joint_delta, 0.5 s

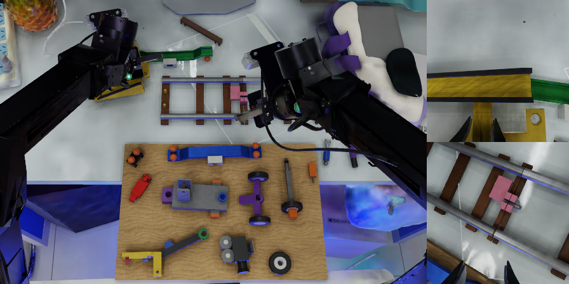R joints 24 96 67 -28 -10 4, 375 -109 94, 40 35 -85, 42 -89 -17, 26. L joints -22 119 88 -23 -15 -25, 503 156 45, 58 2 -81, 13 -99 7, 14. Camera -5 -2 855, 37 -2 -93, -4 -100 1

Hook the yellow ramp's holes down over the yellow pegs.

R479412401570442393501 L433440399540470516486
